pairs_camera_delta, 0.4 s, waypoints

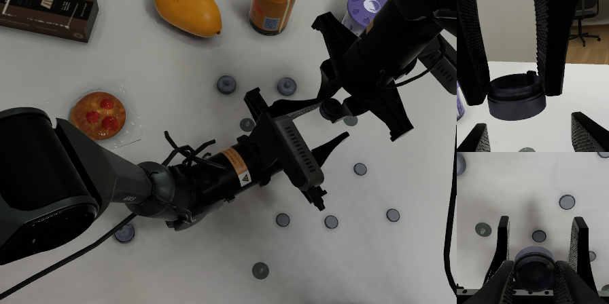R 133 -60 653, -24 39 89, 51 83 -23, 24. L 131 -40 696, 84 -43 32, 51 83 -21, 50. Camera 708, 10 -38 -92

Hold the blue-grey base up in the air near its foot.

R: position x=+2 y=+4 z=+15 rotation rx=+0.6 ry=+0.0 rz=-0.3 grip=-12 | L: position x=-1 y=-3 z=+2 rotation rx=-0.4 ry=-0.2 rz=-0.5 grip=+1
